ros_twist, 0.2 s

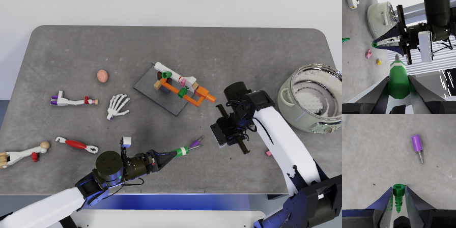R 291 -180 142, -2 17 -99, 91 41 5, 14. L 207 -12 218, 37 -92 -14, -17 -22 96, 22. Camera -1 4 928, 43 -2 -90, 0 -100 2

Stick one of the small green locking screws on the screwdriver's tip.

right_twist: {linear: {x: 0.001, y: 0.003, z: 0.000}, angular: {x: 0.01, y: 0.02, z: 0.04}}
right_gripper: {position: 0.000}
left_twist: {linear: {x: 0.070, y: -0.131, z: -0.146}, angular: {x: -0.05, y: 0.50, z: 0.17}}
left_gripper: {position: 0.000}
